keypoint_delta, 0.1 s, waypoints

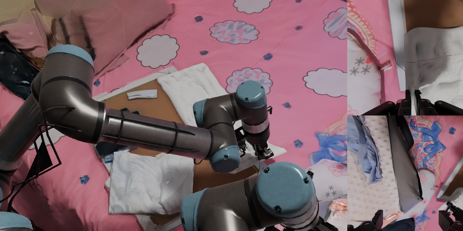R 252 777 441, 33 88 35, -75 1 67, 88. L 269 1096 847, 23 97 11, -42 0 91, 9. Camera 1206, 0 73 68, 100 0 0

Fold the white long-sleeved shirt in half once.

L476429552504500494497500510
